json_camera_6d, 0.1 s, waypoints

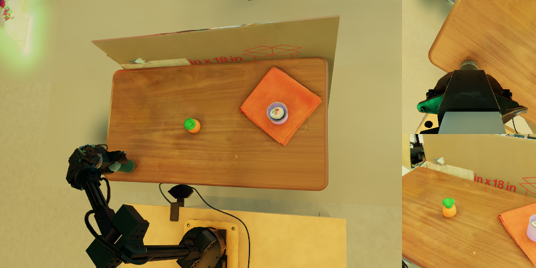R -223 80 912, 30 16 94, 82 -55 -17, 39. Camera 879, -30 -15 -94
{"arm": {"position": [-0.223, 0.080, 0.912], "rotation": [-0.487, -0.822, 0.295, 0.821, -0.546, -0.166], "gripper": 0.039}}

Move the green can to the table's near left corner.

{"arm": {"position": [-0.226, 0.081, 0.924], "rotation": [-0.497, -0.817, 0.291, 0.816, -0.555, -0.165], "gripper": 0.000}}
